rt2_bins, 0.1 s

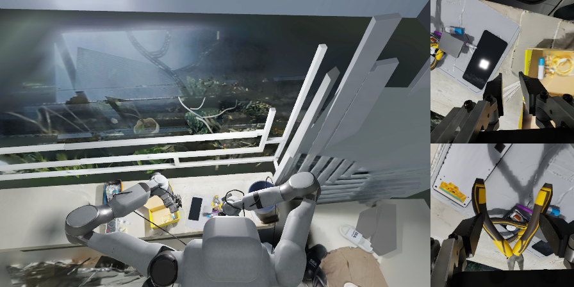R 345 -13 98, 22 11 -97, -55 83 -3, 65. L 344 257 157, -1 -22 -98, -46 87 -19, 20. Camera -83 39 1470, 56 2 -83, 4 -100 1

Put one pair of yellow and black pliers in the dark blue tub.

0 128 122 133 127 131 122 194 128 128 128 128 128 128 204
